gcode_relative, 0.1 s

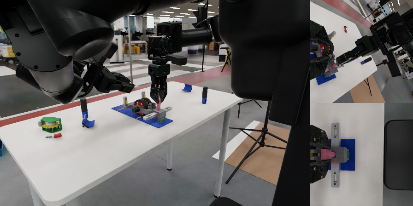R 358 8 102, 0 0 -100, -2 100 0, 22. L 363 164 207, 15 -93 -33, -88 2 -47, 23. Camera -232 644 403, 65 -68 -34, -72 -70 0

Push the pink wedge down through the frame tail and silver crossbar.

T1 G91 G1 X-0.5 Y0.4 Z-0.2 A0.0 B0.0 C0.0 S0.0
T2 G91 G1 X0.0 Y0.0 Z0.0 A0.0 B0.0 C0.0 S24.8
